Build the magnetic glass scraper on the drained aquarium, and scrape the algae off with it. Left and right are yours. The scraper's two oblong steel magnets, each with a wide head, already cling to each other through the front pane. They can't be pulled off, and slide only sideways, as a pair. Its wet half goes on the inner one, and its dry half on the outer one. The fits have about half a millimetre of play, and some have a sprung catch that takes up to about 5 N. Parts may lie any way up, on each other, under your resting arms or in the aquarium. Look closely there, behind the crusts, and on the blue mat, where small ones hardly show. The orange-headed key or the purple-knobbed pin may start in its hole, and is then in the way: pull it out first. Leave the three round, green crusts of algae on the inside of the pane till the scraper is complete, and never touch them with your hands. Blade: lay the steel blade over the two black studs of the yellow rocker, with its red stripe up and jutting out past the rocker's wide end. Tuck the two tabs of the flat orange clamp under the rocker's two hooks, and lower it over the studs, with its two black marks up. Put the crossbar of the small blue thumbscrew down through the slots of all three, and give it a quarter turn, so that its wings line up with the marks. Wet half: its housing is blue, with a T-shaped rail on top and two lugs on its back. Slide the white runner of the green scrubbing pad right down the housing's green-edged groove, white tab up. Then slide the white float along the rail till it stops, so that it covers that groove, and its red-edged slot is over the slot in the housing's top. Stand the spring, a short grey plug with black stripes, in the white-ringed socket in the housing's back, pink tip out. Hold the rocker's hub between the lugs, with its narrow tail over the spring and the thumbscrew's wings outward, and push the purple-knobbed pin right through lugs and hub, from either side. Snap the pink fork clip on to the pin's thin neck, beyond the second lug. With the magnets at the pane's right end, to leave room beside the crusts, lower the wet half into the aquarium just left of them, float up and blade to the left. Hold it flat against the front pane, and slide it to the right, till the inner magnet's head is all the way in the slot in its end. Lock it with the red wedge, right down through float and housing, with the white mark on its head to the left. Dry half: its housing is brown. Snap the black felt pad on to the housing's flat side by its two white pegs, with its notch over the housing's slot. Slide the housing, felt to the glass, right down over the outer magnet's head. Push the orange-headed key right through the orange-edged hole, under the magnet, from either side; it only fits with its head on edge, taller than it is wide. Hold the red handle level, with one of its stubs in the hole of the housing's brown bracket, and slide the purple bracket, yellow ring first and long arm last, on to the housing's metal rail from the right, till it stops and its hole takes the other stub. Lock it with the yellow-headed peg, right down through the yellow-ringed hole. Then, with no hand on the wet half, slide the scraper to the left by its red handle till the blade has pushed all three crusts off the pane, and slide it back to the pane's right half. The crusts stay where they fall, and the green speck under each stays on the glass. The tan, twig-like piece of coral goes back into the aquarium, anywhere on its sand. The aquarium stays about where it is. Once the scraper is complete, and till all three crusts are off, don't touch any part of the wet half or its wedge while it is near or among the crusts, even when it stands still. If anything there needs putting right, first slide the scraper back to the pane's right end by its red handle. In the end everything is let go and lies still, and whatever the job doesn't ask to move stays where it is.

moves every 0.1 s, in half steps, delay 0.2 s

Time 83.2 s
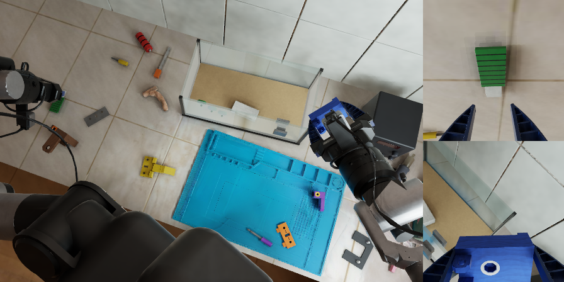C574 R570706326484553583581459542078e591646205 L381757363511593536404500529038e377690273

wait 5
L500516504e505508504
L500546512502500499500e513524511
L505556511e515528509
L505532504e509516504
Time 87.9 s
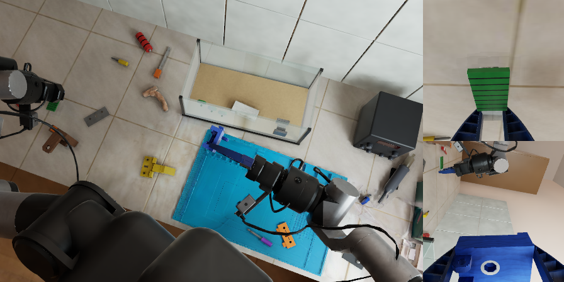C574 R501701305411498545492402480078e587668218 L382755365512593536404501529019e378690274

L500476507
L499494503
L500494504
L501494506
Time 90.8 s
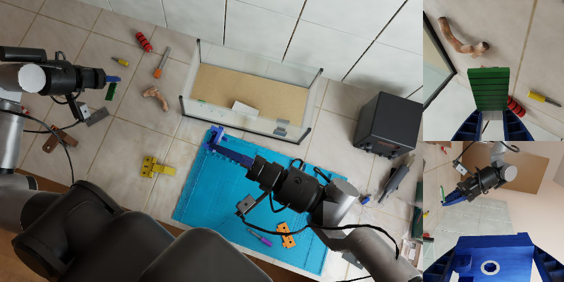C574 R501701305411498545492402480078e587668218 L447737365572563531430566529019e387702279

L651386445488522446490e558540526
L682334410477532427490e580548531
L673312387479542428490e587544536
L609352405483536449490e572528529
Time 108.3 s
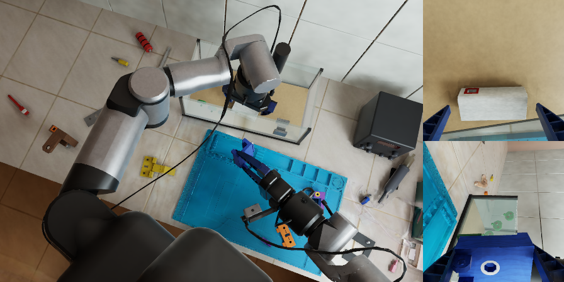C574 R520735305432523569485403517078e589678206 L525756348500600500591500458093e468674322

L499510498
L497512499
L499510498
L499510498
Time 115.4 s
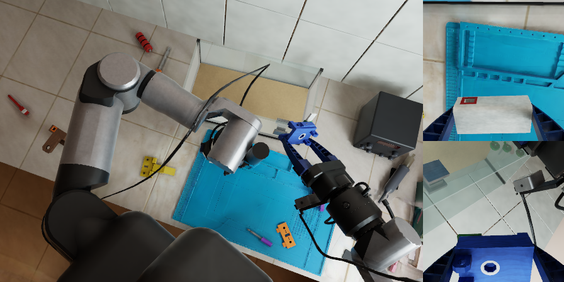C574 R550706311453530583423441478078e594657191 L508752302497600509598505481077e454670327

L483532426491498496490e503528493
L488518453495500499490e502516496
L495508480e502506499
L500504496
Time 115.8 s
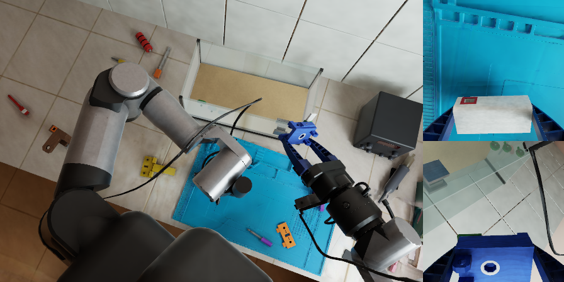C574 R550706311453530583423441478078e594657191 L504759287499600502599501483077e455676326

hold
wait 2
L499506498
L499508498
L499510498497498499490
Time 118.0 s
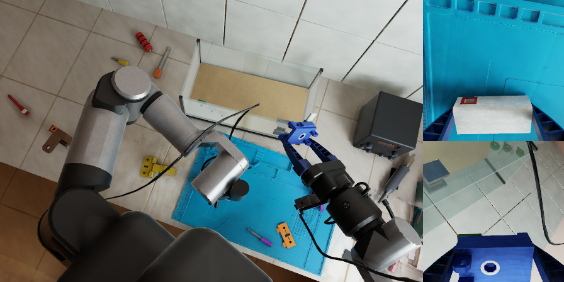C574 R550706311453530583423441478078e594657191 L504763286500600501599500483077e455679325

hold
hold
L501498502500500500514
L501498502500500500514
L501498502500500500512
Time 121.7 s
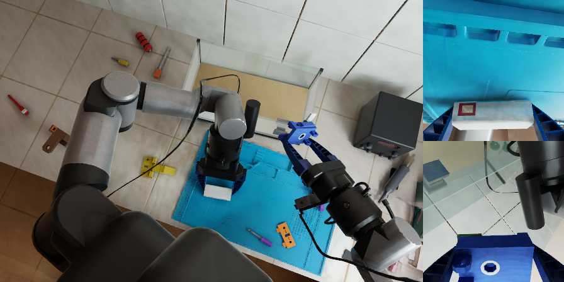C574 R550706311453530583423441478078e594657191 L504764286492584446599499484077e449684325

L504406502
L502402503
L502400503
L502398503
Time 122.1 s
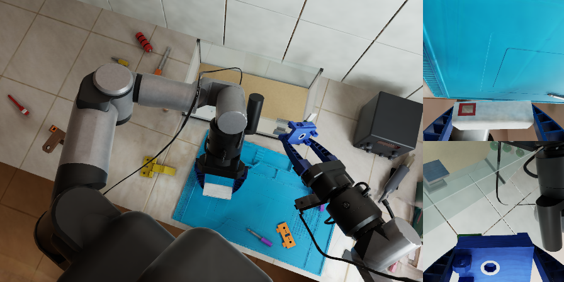C574 R550706311453530583423441478078e594657191 L504747285491583445599500484077e447678327

L501440502
L501482502
hold
hold
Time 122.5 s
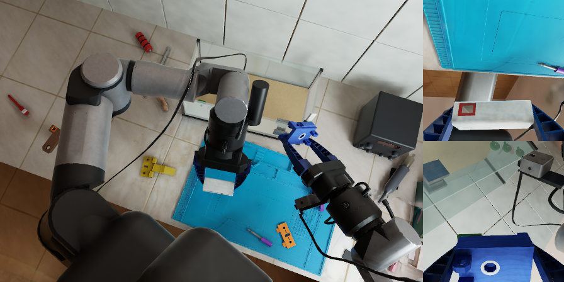C574 R550706311453530583423441478078e594657191 L504734286492584446599499484077e447670328

hold
L501498506504498502490e503492501
L508492525514492508490e514474501
L516484549527484514490e526448500
L523472573538476516490e533424496
L528456591545468517490e533408492
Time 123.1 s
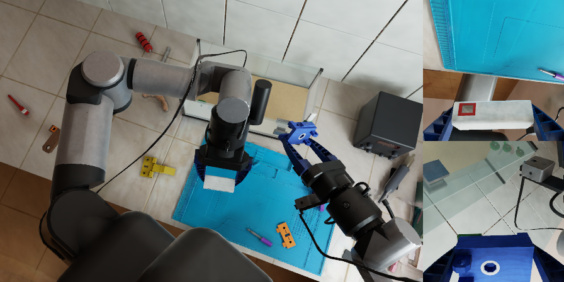C574 R550706311453530583423441478078e594657191 L505732290490588453599507491077e449664328

L528442600549462515490e530402484
L526432599548460510490e521404478
L521428592544464503490e513414476
L517436574535470500490e505432478
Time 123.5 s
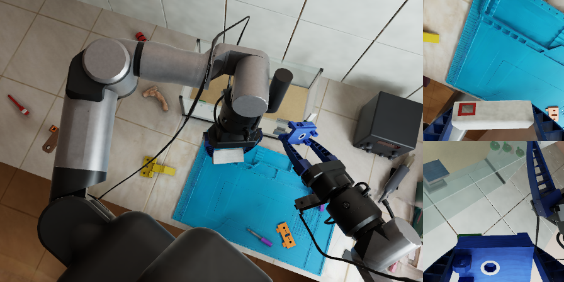C574 R550706311453530583423441478078e594657191 L511722309488597481596516523077e455648325

L509458546523480500490e502458485
L503482520510494501490e501484495
L499498505
L501502502
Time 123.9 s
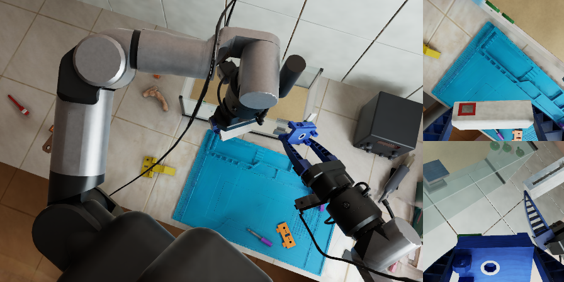C574 R550706311453530583423441478078e594657191 L513713319489599497591511539077e456638322

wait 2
L509510499
L518518498
L520524497
L518524498
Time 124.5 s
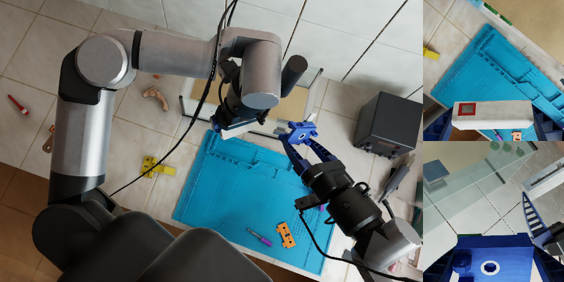C574 R550706311453530583423441478078e594657191 L515714319489599497592511539077e458638322

L512518500
L512518500
L516522500
L518524498
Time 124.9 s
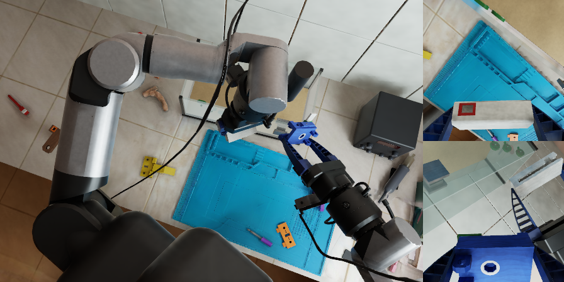C574 R550706311453530583423441478078e594657191 L518718319490599497592511539077e462640321

L519524500
L513518499
L513518499
L516520500
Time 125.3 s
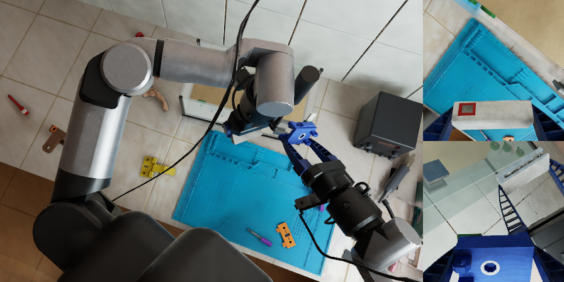C574 R550706311453530583423441478078e594657191 L521722319489599497592511538077e465643321

L518524498
L518524498
L513518499
L512516500
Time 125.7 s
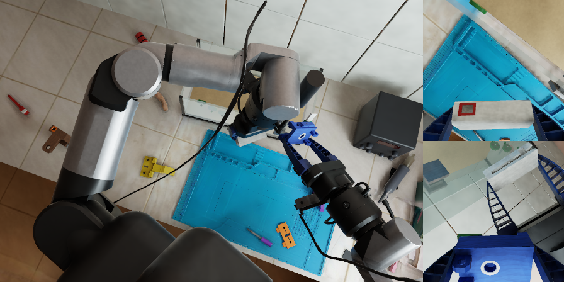C574 R550706311453530583423441478078e594657191 L525726318489599497592511539077e469645320

L514518501
L513518499
L513516499
L512516500
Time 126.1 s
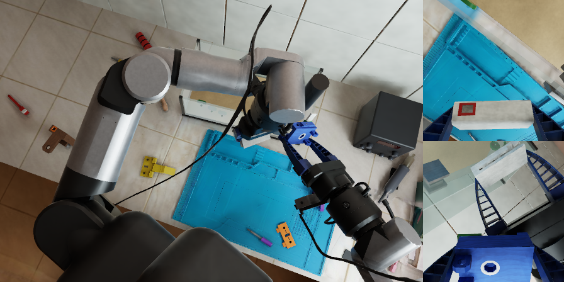C574 R550706311453530583423441478078e594657191 L528729318489599497592511539077e472647319

L509516499
L508512498
R497498499 L510510496
R497498499 L510510496
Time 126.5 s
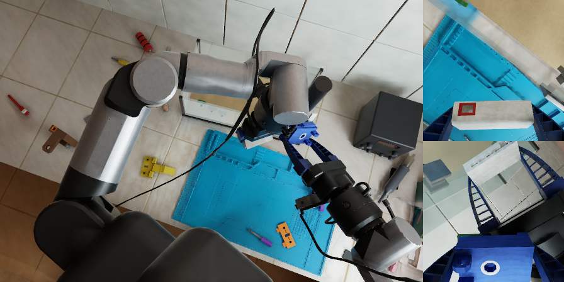C574 R551707311453531583422441478078e594657191 L530732319489599497591511539077e474649318

R496498500 L510510494
R496498500 L510510494
R495496499 L510510494
R493496500 L511510491
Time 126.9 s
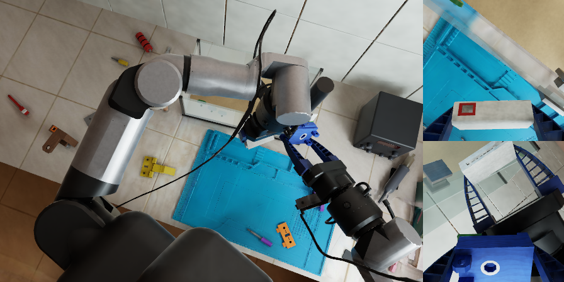C574 R551707311454531583422441479078e594657191 L531733319489599497591511540077e476650317

R493496500 L511508491
R493494500 L511508491
R491494501 L513510490
R491494501 L513510490
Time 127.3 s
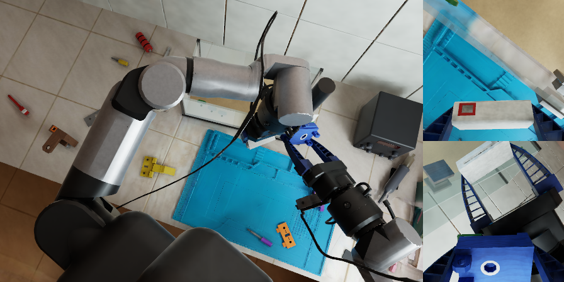C574 R551707311454531583422441479078e594657191 L532735319489599497591511540077e477651317

R489492502 L512510488
R488492500 L512510488
R488492500 L513510487
R487490501 L513506487
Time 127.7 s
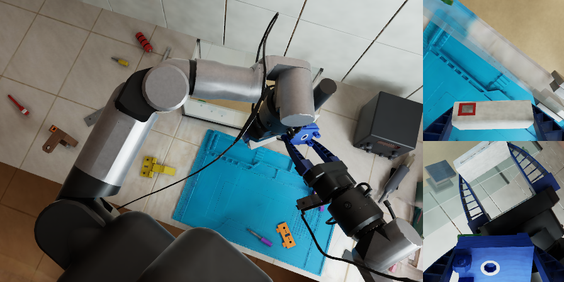C574 R552708311454532583422441480078e594657191 L533736320489599498591511540077e478652316

R484490500 L509504488
R484488500 L506504487
R484488500 L506504487
R484488500 L506502487
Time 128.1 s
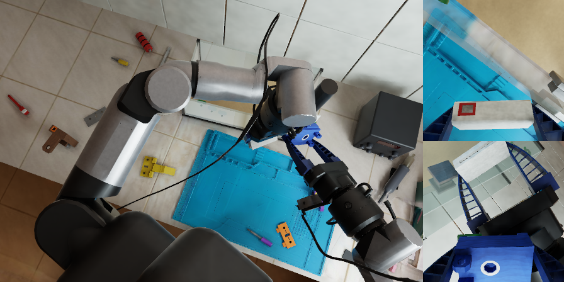C574 R553708311455532583422441480078e594657191 L533737319489599498591511540077e478653316

R484486500 L506502487
R484486500 L506502487
R484488500 L506502487
R484486500 L506502487
R484486500 L503502486
R484488500 L500502484
R485486502 L497500483
R486486504 L497500483
R489488505 L497502483
R491488505 L495502484
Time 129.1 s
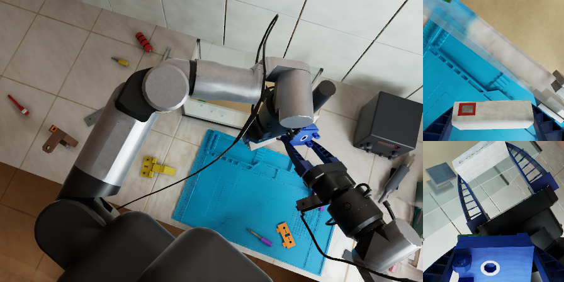C574 R551708310454532583422441479078e594657191 L532737319489599498591511540077e477652317

R493488504 L494500483
R495488503 L494500483
R496488505 L496500486
R498488504 L499502487
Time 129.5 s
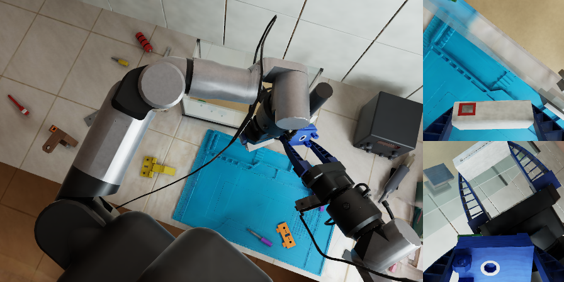C574 R551708310453532583422441479078e594657191 L531736318489599498591511540077e476652318

R498490504 L501502490
R498490504 L501502490
R498490504 L501502490
R498490504 L502502492
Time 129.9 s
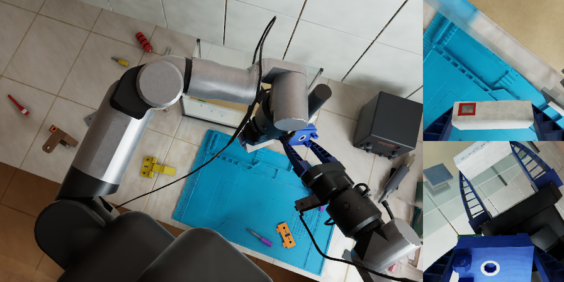C574 R551708310453531583422441479078e594656190 L530736317489599497591511539077e475651318

R498490504 L502502492
R498490504 L502502492
R498490504 L502502492
R505484490 L502502492
R513480478 L502502492
R515478474 L500502496
R511482479 L498502497
R512494481
R513498483
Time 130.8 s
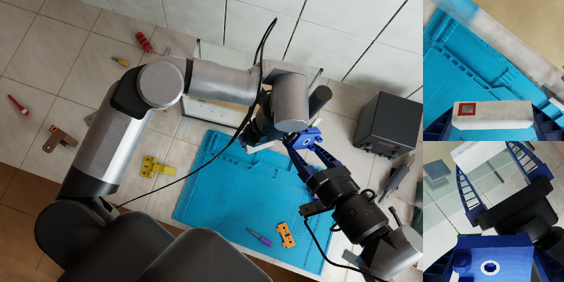C574 R552704306452530583423441477078e594654187 L531736316489599497592511539077e476651318

R512498488
R510500489
R510498489
R510498489
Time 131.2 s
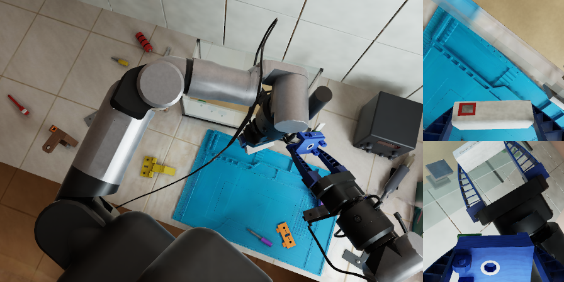C574 R554703304453530583423441477078e593652184 L531736316489599497592511538077e476651318

R508498490
R507500493
R505502497
R503502498
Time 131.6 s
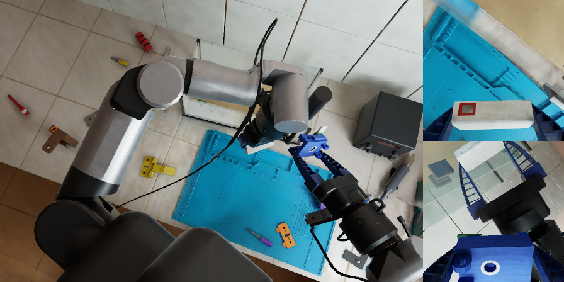C574 R555703302452530583423441477078e593651183 L531736316489599497592511538077e476651318

R504502500
R504504500
R506504499
R504502500
R504502500
R506504499
R506504499
R504502500
R504502500
R506504499
R506504499
R504502500
R504502500
R506504499
R506504499
R504502500
R504502500
R506504499
R506504499
R504502500
R504502500
R506504499
R506504499
R503504498e501502497
R500504496500502500490e500504496
R495504491503500501490e500504493
R493506488504500502490e500506493
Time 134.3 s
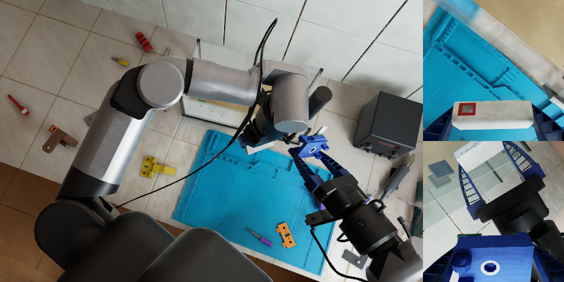C574 R554703302453530583423441477078e593651182 L531736316489599497592511539077e476651318

R491510485505500504490e500510488
R487512480505500504490e499512487
R487510480505502504490e498510485
R487508480507504503490e500510484
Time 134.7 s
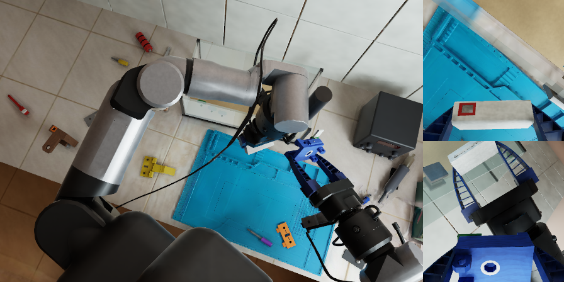C574 R552703299451525584424441473078e593653181 L531736316489599497592511539077e476651318

R487508480507506503490e498512482
R491510477505506504490e497514480
R494510478507508503490e497514480
R500512481505512501490e496512482
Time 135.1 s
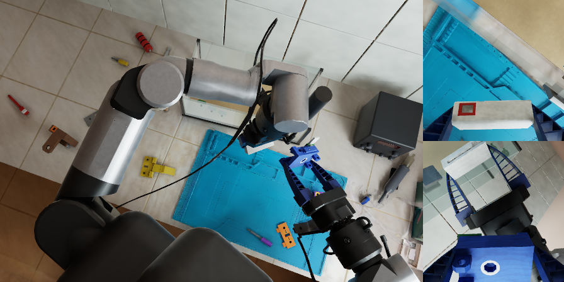C574 R549704295453519586424441472078e593656178 L531736316489599497592511539077e476651318

R502516480504512502490e496512482
R505516478503512501490e496510482
R508518479500512500490e496508482
R509520480499512498490e496508482
